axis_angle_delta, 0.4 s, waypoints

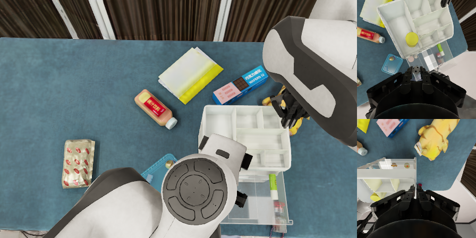R 445 -267 241, -35 -2 -94, 7 -100 0, 5. L 269 -94 247, 15 -18 -97, -36 -93 12, 23. Camera 184 -22 852, 37 4 -93, 9 -100 -1

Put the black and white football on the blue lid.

right position: 0.0 0.0 0.0; gripper: 0.0
left position: 1.9 9.7 -5.9; rotation: -0.38 -0.42 -0.83 16.5; gripper: 0.0
